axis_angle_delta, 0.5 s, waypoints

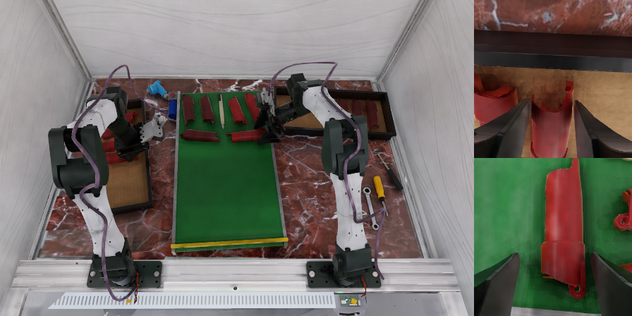R 441 -79 67, -14 87 -48, 99 14 -5, 64. L 379 342 34, 4 -21 -98, -98 -21 1, 36. Camera -182 6 952, 51 -1 -86, 0 -100 1

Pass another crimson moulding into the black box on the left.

right position: 0.4 0.0 -0.8; rotation: 0.31 -0.95 0.01 1.1; gripper: 6.5
left position: 0.1 -0.2 -1.0; rotation: -0.55 -0.32 -0.77 0.6; gripper: 1.6
